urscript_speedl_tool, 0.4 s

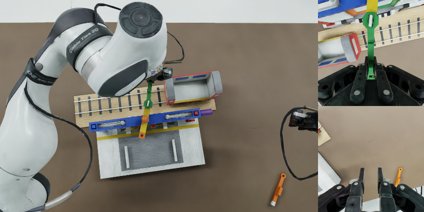R 398 614 42, 0 100 0, 93 0 -36, 23. L -18 668 189, 2 100 -1, -100 2 9, 12. Camera 873, 1 99 15, 100 -1 0

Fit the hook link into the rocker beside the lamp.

speedl(in_tool([0.000, 0.000, 0.000, 0.00, 0.00, 0.00]), a=5) # right
rq_move(191) # right
speedl(in_tool([0.004, 0.035, -0.002, 0.00, -0.03, -0.46]), a=5) # left
rq_move(255) # left
